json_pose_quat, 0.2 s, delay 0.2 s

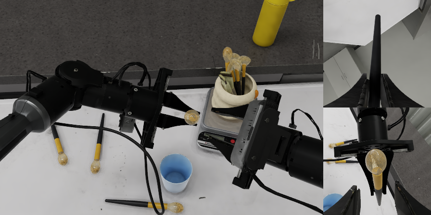R 266 -103 308, 61 70 -38, 76 -37 54, 38. L 327 -72 244, -3 -91 -42, 79 -28 54, 12. Camera 8 -8 717, 59 -2 -81, -4 -100 0
{"right": {"position": [0.266, -0.103, 0.308], "rotation": [0.066, -0.615, -0.559, -0.552], "gripper": 0.038}, "left": {"position": [0.327, -0.072, 0.244], "rotation": [0.477, 0.761, 0.364, -0.248], "gripper": 0.012}}

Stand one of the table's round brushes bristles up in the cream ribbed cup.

{"right": {"position": [0.288, -0.080, 0.295], "rotation": [0.064, -0.615, -0.559, -0.552]}, "left": {"gripper": 0.000}}
